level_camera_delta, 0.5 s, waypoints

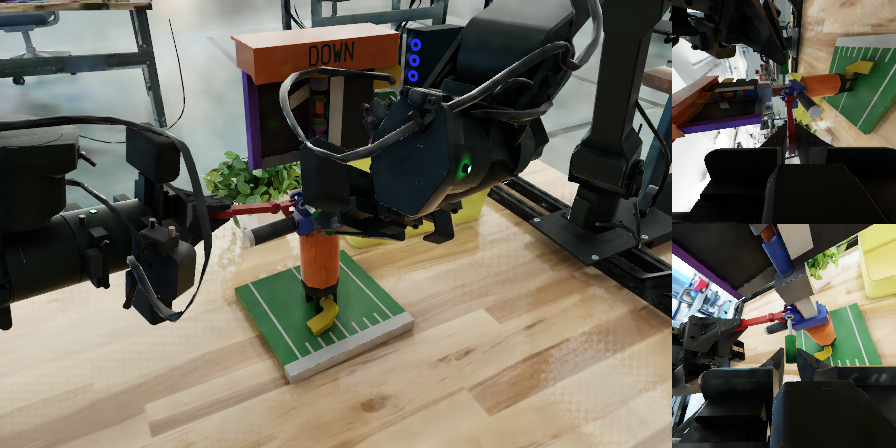R -7 273 411, -68 63 37, 73 53 43, 12. L -117 261 418, 67 21 71, -20 97 -10, 7. Camera 452, 0 55 83, 100 0 0

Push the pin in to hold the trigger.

R500500500500500500488 L508500505500500500493
